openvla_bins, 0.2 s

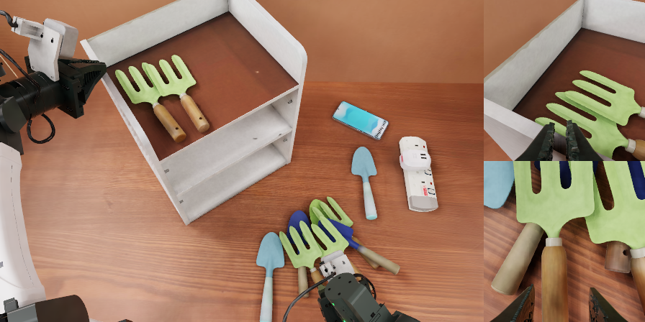R 185 266 772, -19 -8 98, 92 -37 15, 35. L -242 -153 606, 51 -50 70, 84 46 -28, 7. Camera 861, -3 -48 -87

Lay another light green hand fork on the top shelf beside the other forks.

128 128 128 128 128 128 98 128 128 128 128 128 128 17
